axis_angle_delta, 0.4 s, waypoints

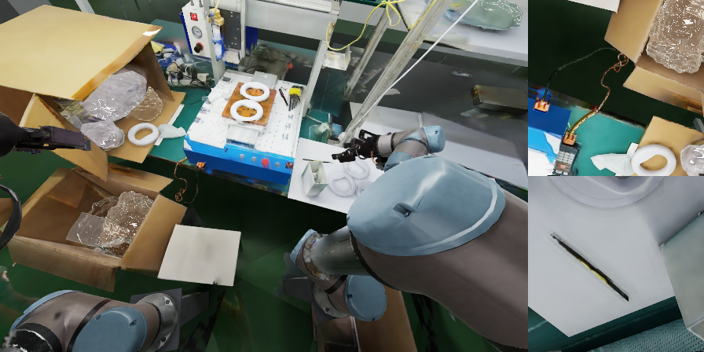R 492 -419 173, 49 41 -77, -60 80 5, 87. L 368 358 424, 49 -2 -87, 1 100 -2, 88. Camera 73 -1 760, 48 -13 -87, -13 -99 8

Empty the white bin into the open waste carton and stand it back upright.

right position: -8.5 7.0 -1.0; rotation: -0.10 0.14 -0.98 30.5; gripper: 8.7
